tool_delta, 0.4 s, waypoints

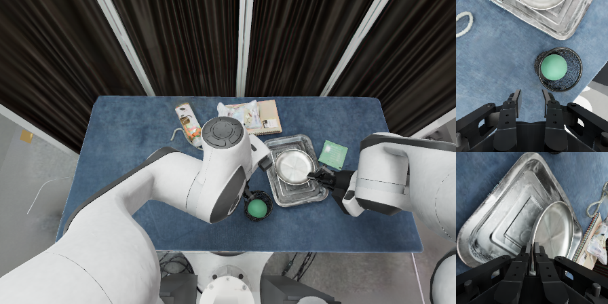R 274 797 236, -54 76 37, -59 -65 47, 3. L 19 682 170, 10 99 -4, 61 -10 -78, 28. Camera 854, -2 92 38, 100 2 0

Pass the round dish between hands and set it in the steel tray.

R496484510502497499497 L520516513507495511501
